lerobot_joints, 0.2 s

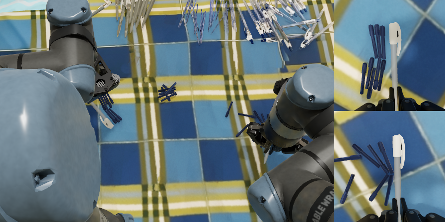R joints -56 -69 -157 -45 90 55, 258 -235 13, -1 -1 -100, -35 -93 1, 8. L joints -82 -96 -135 -43 95 -212, 386 196 14, -7 9 -99, -63 77 11, 7. Camera -16 -14 844, 40 2 -91, 1 -100 -1
{"right_j1.pos": -55.7, "right_j2.pos": -69.1, "right_j3.pos": -156.6, "right_j4.pos": -44.7, "right_j5.pos": 90.2, "right_j6.pos": 54.8, "right_grip.pos": 9, "left_j1.pos": -81.7, "left_j2.pos": -95.8, "left_j3.pos": -135.0, "left_j4.pos": -42.8, "left_j5.pos": 95.4, "left_j6.pos": -211.6, "left_grip.pos": 8}

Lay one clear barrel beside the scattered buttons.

{"right_j1.pos": -54.6, "right_j2.pos": -70.1, "right_j3.pos": -156.1, "right_j4.pos": -44.2, "right_j5.pos": 90.2, "right_j6.pos": 56.6, "right_grip.pos": 0, "left_j1.pos": -83.3, "left_j2.pos": -96.7, "left_j3.pos": -133.9, "left_j4.pos": -42.6, "left_j5.pos": 95.5, "left_j6.pos": -209.9, "left_grip.pos": 0}
